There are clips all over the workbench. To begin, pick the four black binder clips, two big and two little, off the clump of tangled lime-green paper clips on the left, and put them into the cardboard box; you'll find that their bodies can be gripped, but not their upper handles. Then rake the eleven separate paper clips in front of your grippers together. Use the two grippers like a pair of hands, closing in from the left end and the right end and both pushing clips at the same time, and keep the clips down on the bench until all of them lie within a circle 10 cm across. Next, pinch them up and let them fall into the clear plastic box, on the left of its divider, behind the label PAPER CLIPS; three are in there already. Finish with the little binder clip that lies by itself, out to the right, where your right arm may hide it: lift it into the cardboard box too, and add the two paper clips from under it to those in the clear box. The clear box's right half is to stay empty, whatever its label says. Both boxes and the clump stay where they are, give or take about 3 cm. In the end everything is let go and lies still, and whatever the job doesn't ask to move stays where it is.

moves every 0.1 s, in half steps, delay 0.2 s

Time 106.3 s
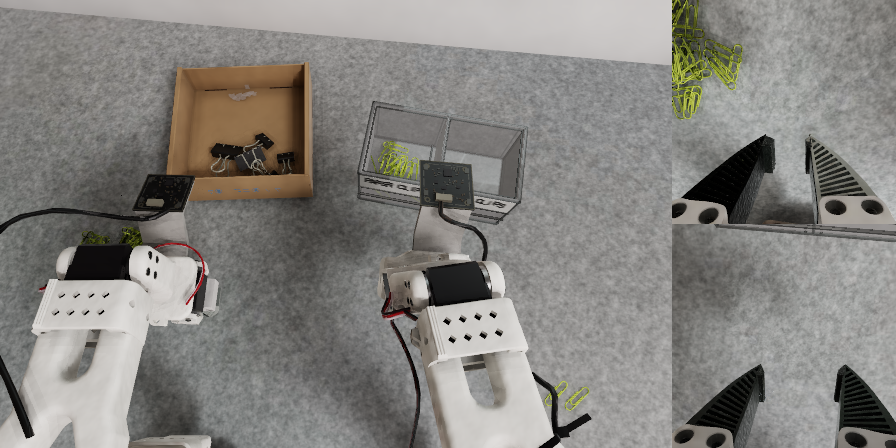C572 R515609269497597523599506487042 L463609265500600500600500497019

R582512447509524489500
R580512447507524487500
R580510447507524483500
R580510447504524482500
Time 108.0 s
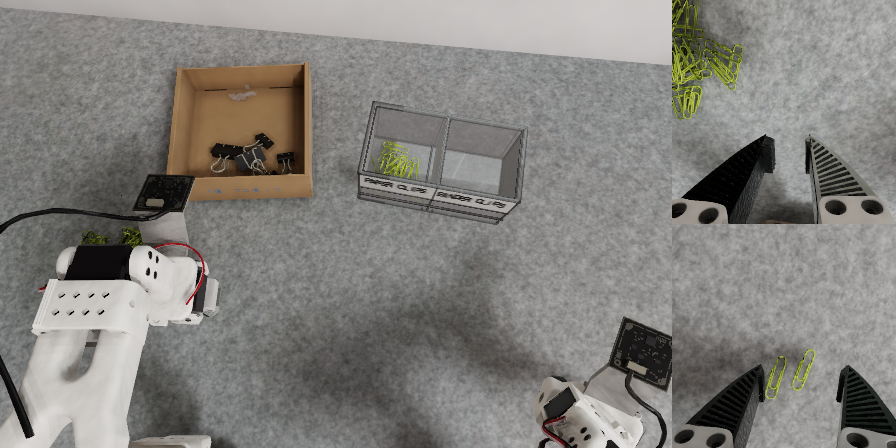C572 R551619246528592529587488452043 L463609265500600500600500497019

R486524501500498502496
R490524501500498502493
R494520501498498502494
R496516500
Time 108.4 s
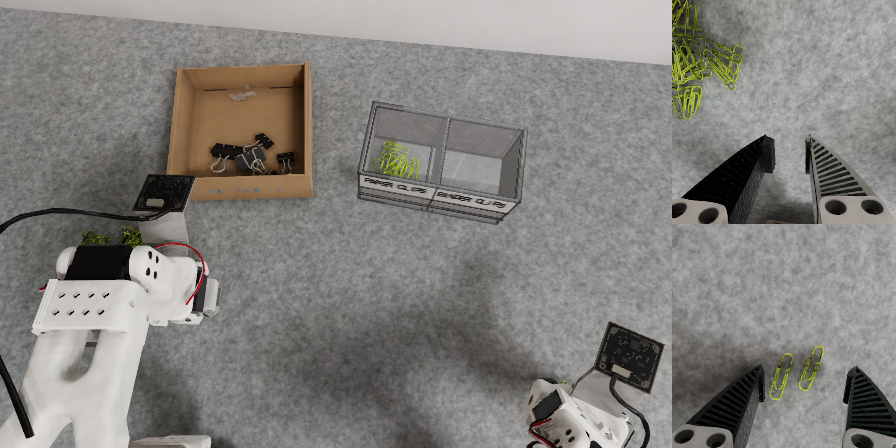C572 R549622245528591529587488453044 L463609265500600500600500497019

R496508500500498500492
R496504498500500502495
R494504499498500502492
R494504499498498502492
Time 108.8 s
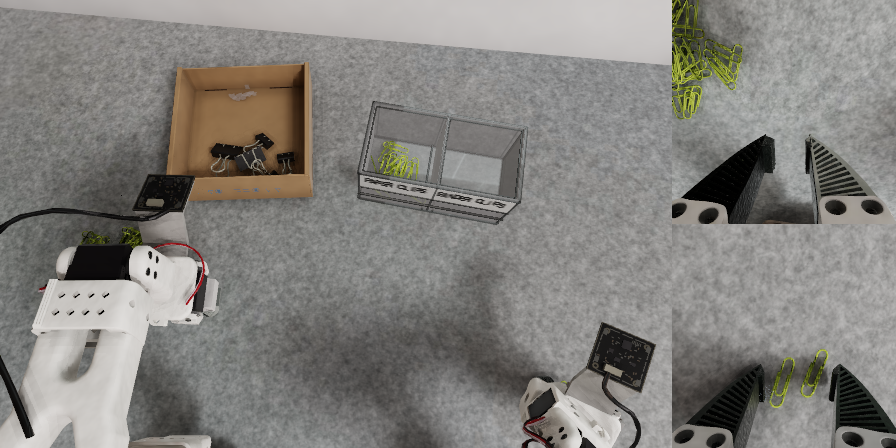C572 R550624246529591530587488453039 L463609265500600500600500497019

R494504499498498502492
R494504499498500502492
R494504499498500502492
R496504498498500502492
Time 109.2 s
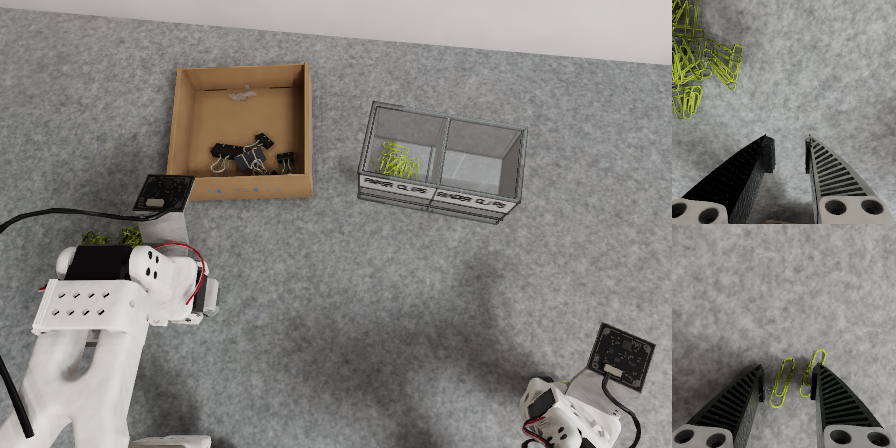C572 R550624246529591530587488453027 L463609265500600500600500497019

R496502498498498502492
R496502498498498502492
R498502498498500502492
R498502498498500502493
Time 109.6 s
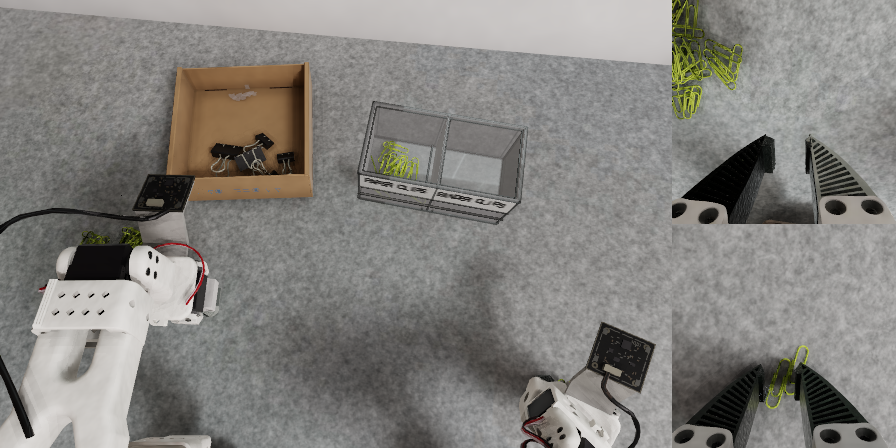C572 R550624246529591531587488453018 L463609265500600500600500497019

R498502498498500502494
R498502498498500502494
R498502498498500502495
R498502498498500500506
